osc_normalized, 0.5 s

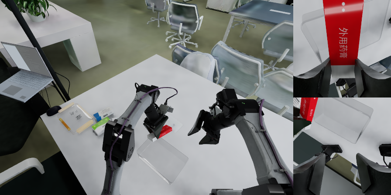R 224 -150 250, 23 42 -88, -44 -75 -48, 58. L 298 17 160, -24 -37 -89, -72 -55 43, 39. Camera -96 73 837, 70 -2 -72, -4 -100 -1

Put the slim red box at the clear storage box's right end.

[-0.040, 0.238, -0.035, 0.272, 0.023, -0.237, -0.21, -0.276, 0.040, 0.008, -0.088, 0.295, 0.219, 0.25]
